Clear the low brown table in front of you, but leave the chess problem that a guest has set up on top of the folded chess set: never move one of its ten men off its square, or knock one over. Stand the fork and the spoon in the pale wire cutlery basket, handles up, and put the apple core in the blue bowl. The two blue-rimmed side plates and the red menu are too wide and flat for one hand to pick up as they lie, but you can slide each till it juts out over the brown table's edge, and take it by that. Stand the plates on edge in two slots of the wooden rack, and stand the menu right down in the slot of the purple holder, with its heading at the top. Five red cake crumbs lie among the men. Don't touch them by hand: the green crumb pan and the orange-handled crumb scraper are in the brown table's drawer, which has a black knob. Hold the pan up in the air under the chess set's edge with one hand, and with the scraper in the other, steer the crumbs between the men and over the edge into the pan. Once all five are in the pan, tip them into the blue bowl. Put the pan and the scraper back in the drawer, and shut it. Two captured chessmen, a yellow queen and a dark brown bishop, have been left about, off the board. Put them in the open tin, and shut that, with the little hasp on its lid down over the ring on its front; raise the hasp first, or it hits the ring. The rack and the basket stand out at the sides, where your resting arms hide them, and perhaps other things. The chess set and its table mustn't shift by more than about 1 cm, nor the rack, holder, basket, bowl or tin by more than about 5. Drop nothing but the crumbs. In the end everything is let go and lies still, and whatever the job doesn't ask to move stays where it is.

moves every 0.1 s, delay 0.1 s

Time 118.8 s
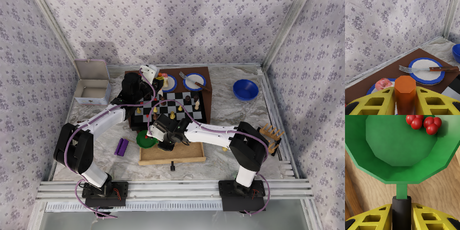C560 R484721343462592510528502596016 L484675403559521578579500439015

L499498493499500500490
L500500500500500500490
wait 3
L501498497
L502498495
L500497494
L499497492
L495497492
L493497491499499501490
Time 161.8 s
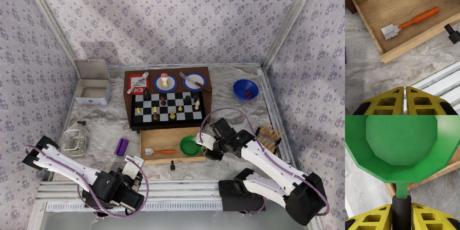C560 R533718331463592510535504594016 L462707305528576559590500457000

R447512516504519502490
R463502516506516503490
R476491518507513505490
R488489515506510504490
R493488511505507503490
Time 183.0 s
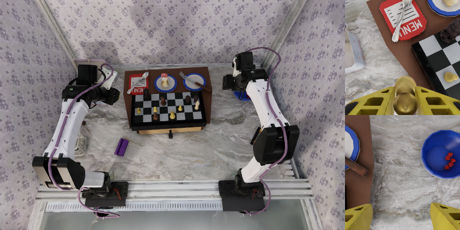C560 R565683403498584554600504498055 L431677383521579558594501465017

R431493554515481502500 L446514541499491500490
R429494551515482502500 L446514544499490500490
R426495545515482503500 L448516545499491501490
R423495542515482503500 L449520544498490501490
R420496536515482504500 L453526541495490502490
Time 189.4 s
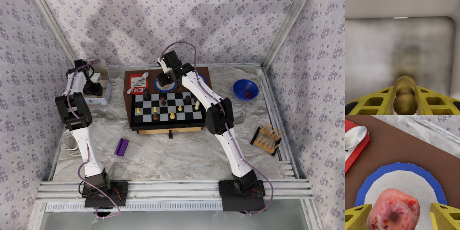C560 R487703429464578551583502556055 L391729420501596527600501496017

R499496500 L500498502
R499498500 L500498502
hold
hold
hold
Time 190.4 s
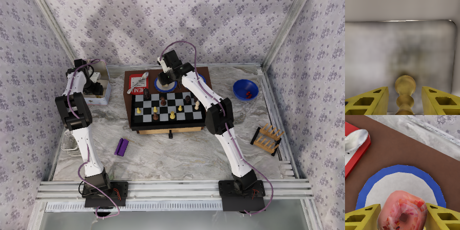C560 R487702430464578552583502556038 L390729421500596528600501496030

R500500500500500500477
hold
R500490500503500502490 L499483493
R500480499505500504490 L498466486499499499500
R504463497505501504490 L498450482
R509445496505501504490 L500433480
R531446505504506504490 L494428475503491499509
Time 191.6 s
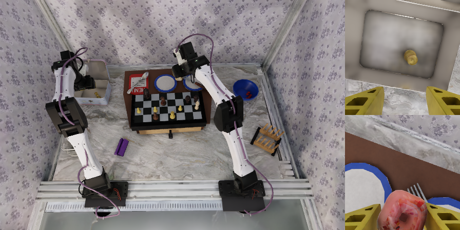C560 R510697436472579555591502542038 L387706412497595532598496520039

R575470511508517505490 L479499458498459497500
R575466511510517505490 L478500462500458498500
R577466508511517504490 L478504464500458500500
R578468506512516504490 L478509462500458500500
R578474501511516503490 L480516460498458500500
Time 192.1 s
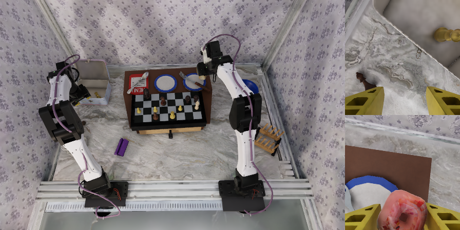C560 R543699439485580558598503522038 L383712396492598520577493564039

R577478497511515502490 L481521459497458501500
R575482494510515501490 L484526457495460501500
R574486491510514500490 L486530455493461502500
R572491487509514500490 L488516468496472503500
R570495484508514499490 L489501482499483505500
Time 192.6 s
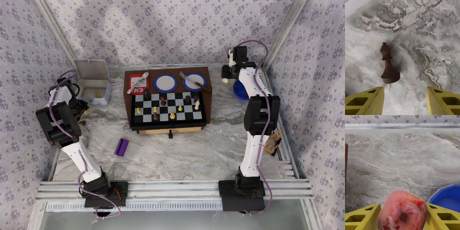C560 R575703435498580560600502500038 L380727381491599505539499592039

R567501480507513499490 L491491493501492505500
R565504478506513498490 L493490494501496505500
R542495486507508498490 L494490492500497505500
R521483496508504498490 L494490492500498505500
R504473505510500498490 L495491492500499504500
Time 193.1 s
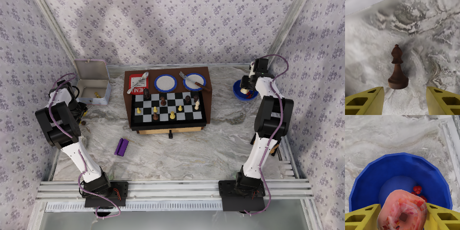C560 R601714426509583555598502481038 L378728380488599504529499596039

R497472506510499498490 L497494494
R497473505509499498490 L498498495
R497474504508499498490 L500501497
R497477503507499498490 L501502498
R497485501505499499490
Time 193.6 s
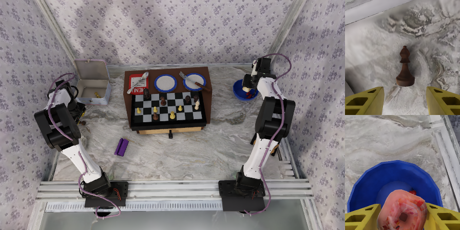C560 R602709427510580560598502481038 L377726379485599504528500596039

R497496500
R499504499
R499506499
R500505499
R500505500
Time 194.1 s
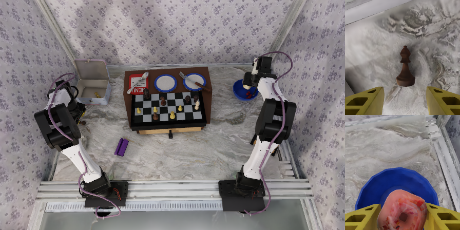C560 R602706427511577563598501481038 L377726379485599504528500596039

R500505500
R500504500
R500504500
R500504500
R500504500
R500504500
R500504500
R500503500
R500504500
R500503500
R500503500
R500503500
R497513502 L502511501500500501500
R494522505 L504522503501500502500
R493530506 L504527503501499503500
R492534506 L501526506502499504500
R495528506 L500521509502499504500
R498520506503501499490 L499519508502499503500
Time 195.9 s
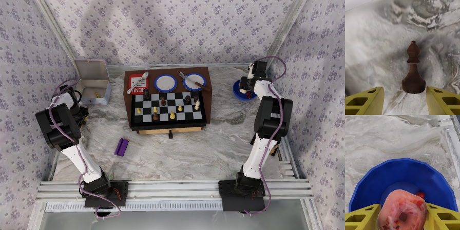C560 R599717427509579560599502483038 L379732376485599503528501596039

R500512507504501499490 L498516507
R500508506504502499490 L498514504
R500504505503502499490 L498512504
R500502504 L499512502
R501500502 L500512501
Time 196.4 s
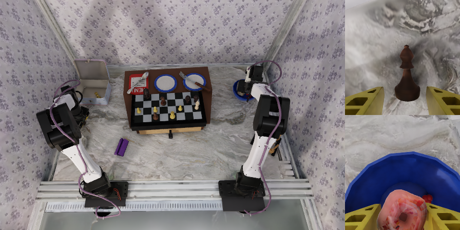C560 R598722429509578561599502484038 L379734378483598506528498596039

R502500501 L500512501497499501500
L500511501
L500506501
L499500502
L499498502
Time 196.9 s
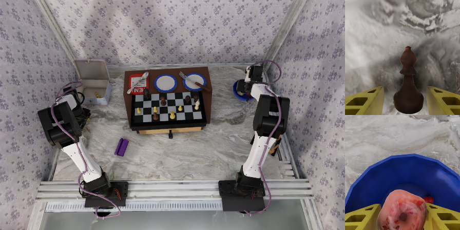C560 R598722429509578562599502484038 L379737378483599503528502596039

L499498502
L499498502
L499498502
L499498502
L499498502
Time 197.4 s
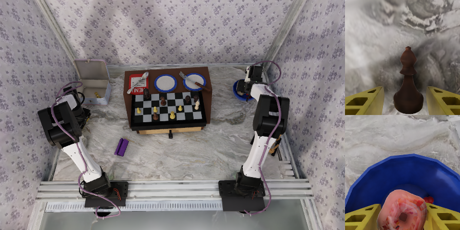C560 R598722429509578562599502483038 L379737378483598503527502596039

L499499502
L499499502
L499499502
R500500500500500500524 L499498502
R500500500500500500524 L499497502
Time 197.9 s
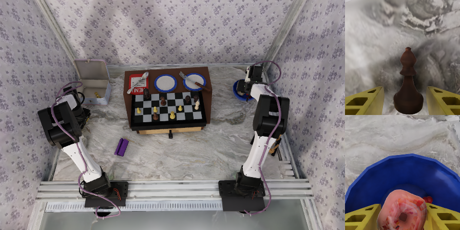C560 R598722429510578562598501482040 L379737378483598503527502596039

R498488495499500501519 L499497502501500500461
R497476490 L499497502501500500461
R495465482496500501500 L501488502501502501477
R494452475495500501500 L503478500501504502477
R493440470494500502500 L508465502503512504477
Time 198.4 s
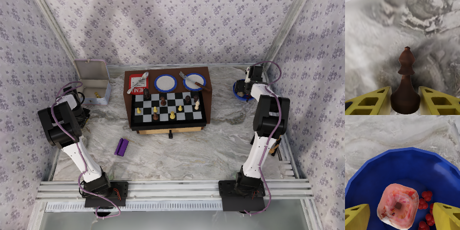C560 R598722426509580559598502482060 L379737378482598503528502596024

R492434468493500502500 L513452502504519506490
R494448476495500501500 L510449514504528505490
R495466481496500501500 L506455523503534503490
R496482485496500501500 L499467532501538501490
R498487489497500501500 L499477534500540499490
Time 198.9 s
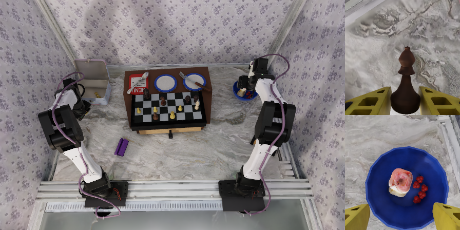C560 R596707420509583556598502482060 L380723385477596515551498586024

R499485493 L502487533498542497490
R499483495 L504491531498543497490
R499482497 L506489530500543498490
R500482499 L505486531502543499490
R500487500 L504486530503543500490
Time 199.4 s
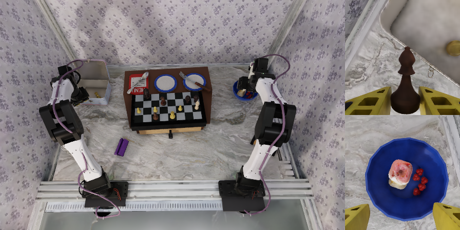C560 R596706418508585553598502482060 L378717401485595527585499553024

R500494500 L503487530503543500490
L503488528504542501490
R500504500 L503488527505541502490
R500503500 L505492515503530500490
R500503501 L506496505501519498490
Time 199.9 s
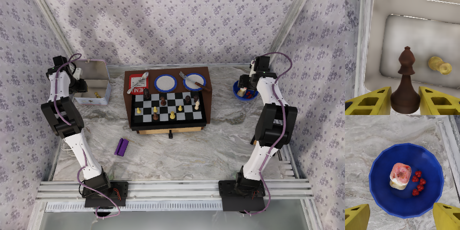C560 R596703418508584554598502482060 L376711415494592538600503509024

R500503501 L507499497500511497490
R500503501 L505500496499507496490
R500503500 L504500497500505496490
R500503500 L504500497500504496490
R500503500 L503499498500503496490
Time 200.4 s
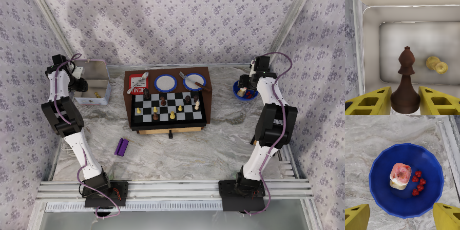C560 R596703418508584554598502482060 L377711416498592538600503498024

R500503500 L502499499500501497490
R500503500
R500503500
R500503500
R500503500
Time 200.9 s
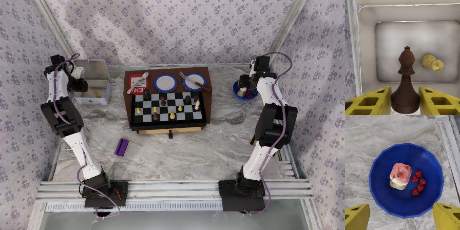C560 R596703418508584554598502482060 L378711415501592538600500496024

R500502500
R500502500
R500502500
R500502500
R500502500
R500502500
R500502500
R500502500
R500502500
R500502500
R500502500
R500502500
hold
R481501506496488499471 L498510502495500501490
R462500512493476497471 L497519503490501501490
R444498517491466496485 L497529505489501501490
R433494517491460496500 L499535502490501501490
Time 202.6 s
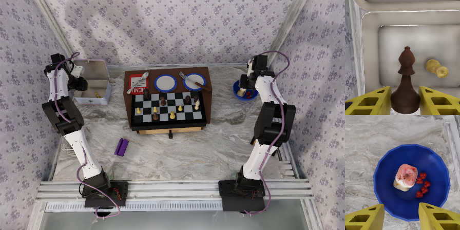C560 R591704421505585553600500491032 L376713418501593537600501496024

R432494509491458496500 L501536499492500501490
R434496502491458496500 L502532503496501501490
R434499495490458496500 L503530506
R433500492490457496500 L504532509
R432500487491457497500 L504531508
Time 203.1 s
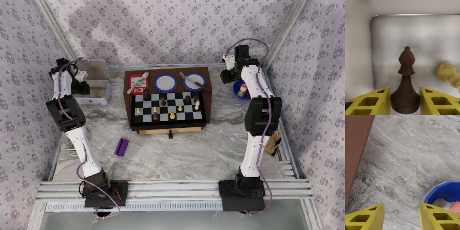C560 R566702428486588546592495538032 L375725419501596529600499497024

R432500482491457498500 L504529507
R433500478492458499500 L503521505
R433500477493458499500 L502513504
R454501478494469500500 L502510502
R474502479494480500500 L502509501
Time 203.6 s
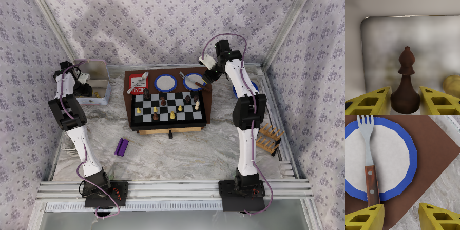C560 R540701428470590533564493577032 L375731421502596529600500496024

R492502481493490500500 L503509500
R497501487495494501500 L503509500
R498500490495495501500 L503508500
R498500491496496501500 L502504501
R498500492496497501500
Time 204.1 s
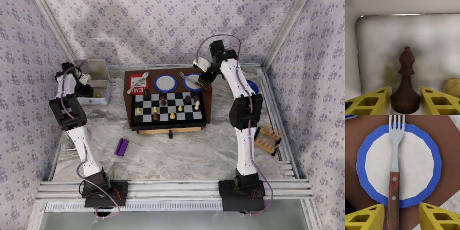C560 R536701424468591526554495584032 L376733421501596529600500496024

R499501493497498501500
R499500496
hold
hold
hold
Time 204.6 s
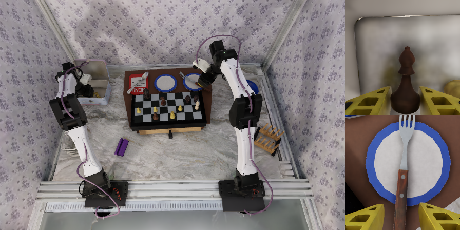C560 R535701422466591522552498585032 L376733421500596529600501496024

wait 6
L500500499499500500514
L500500499499500500511
L500500499499500500509
hold
hold
